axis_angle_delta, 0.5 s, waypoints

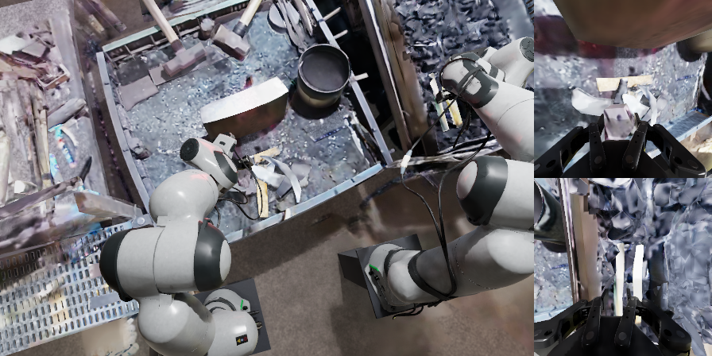R 498 -618 279, 12 0 -99, 0 -100 0, 41. L 463 119 127, -6 -35 -94, 9 -94 34, 63. Camera 198 92 1304, 18 -5 -98, -25 -97 0

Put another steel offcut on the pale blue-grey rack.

right position: 0.0 0.0 0.0; gripper: 4.1
left position: 1.0 0.0 0.0; rotation: 0.58 -0.79 0.21 0.8; gripper: 2.2
